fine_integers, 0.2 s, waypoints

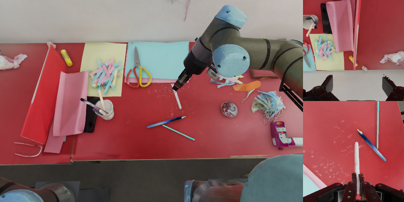R 409 -129 121, -19 38 -91, -79 50 37, 6. L 372 380 406, 45 1 -89, 1 100 1, 87. Camera 70 -22 754, 41 -1 -91, -2 -100 1
40906,-12856,12130,-14203,27100,6740,587,37199,37958,40633,211,26761,154,8731

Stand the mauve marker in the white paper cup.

39875,-3461,14318,-16401,22251,6973,0,37200,37960,40636,211,26761,155,8738
